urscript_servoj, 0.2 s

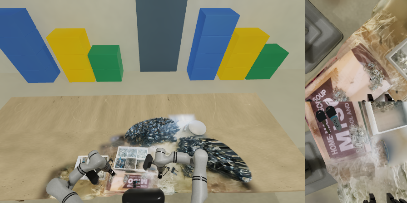R joints 79 81 -138 -94 -92 -91 190, 281 -112 88, -2 -6 -100, 94 -33 1, 25. L joints -39 -71 103 107 103 102 -7, 301 238 100, 7 -9 -99, 70 71 -2, 25. Camera -42 -28 1208, 68 -3 -73, -3 -100 1
servoj([1.3780, 1.4156, -2.4027, -1.6347, -1.6071, -1.5836, 3.3131]) # right
rq_move(153) # right
servoj([-0.6835, -1.2467, 1.8044, 1.8645, 1.8049, 1.7798, -0.1216]) # left
rq_move(155) # left

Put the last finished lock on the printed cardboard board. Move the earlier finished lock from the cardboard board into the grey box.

servoj([1.2984, 1.3311, -2.3943, -1.6835, -1.6041, -1.5738, 3.3165]) # right
servoj([-0.7506, -1.3015, 1.8460, 1.9138, 1.8027, 1.7916, -0.1389]) # left
rq_move(153) # left
